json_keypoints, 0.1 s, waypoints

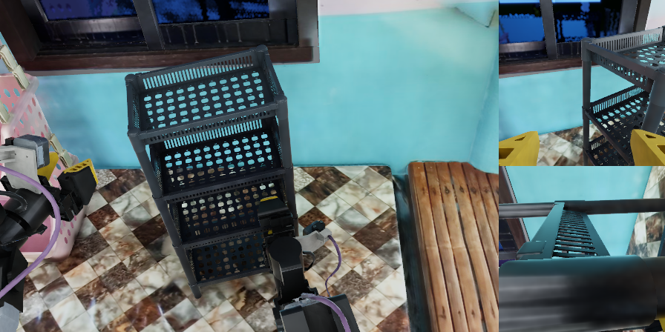R 503 136 191, 81 59 -8, -7 -4 -100, 92. L 288 358 504, 99 9 -9, 9 -100 1, 59. Camera -67 -202 1060, 58 37 -73, 42 -90 -13
{"right": {"points": [406.1, 65.5, 200.9, 506.7, 138.2, 247.3, 498.8, 133.8, 135.4]}, "left": {"points": [169.5, 346.6, 515.0, 292.1, 318.5, 504.4, 284.8, 396.8, 503.9]}}

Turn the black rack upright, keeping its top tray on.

{"right": {"points": [403.2, 63.1, 196.2, 504.5, 135.6, 242.1, 496.5, 129.8, 129.5]}, "left": {"points": [167.0, 346.8, 517.2, 290.1, 318.9, 508.2, 282.2, 398.3, 508.2]}}
